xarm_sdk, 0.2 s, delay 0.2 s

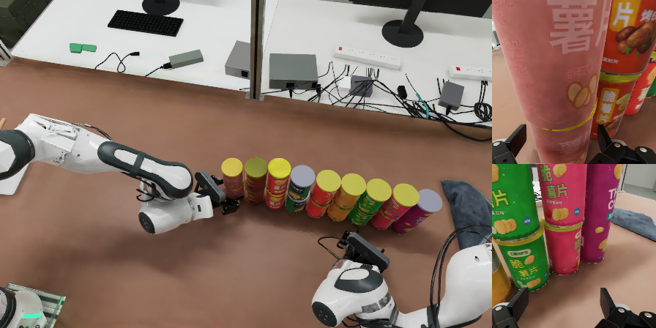R 416 -475 61, 76 -46 -47, -52 -86 0, 88. L 524 -17 37, 67 -57 -47, -64 -76 1, 88. Camera 34 -155 1083, 49 10 -86, 20 -98 0
right.set_servo_cartesian([416.0, -475.1, 61.3, -179.8, -62.1, -31.2])
right.set_gripper_position(842)
left.set_servo_cartesian([523.7, -16.6, 36.9, 179.1, -61.7, -39.4])
left.set_gripper_position(846)

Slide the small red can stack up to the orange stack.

right.set_servo_cartesian([416.1, -475.1, 61.4, -179.7, -62.1, -31.2])
right.set_gripper_position(846)
left.set_servo_cartesian([504.5, 0.1, 41.8, 179.1, -61.7, -39.4])
left.set_gripper_position(850)
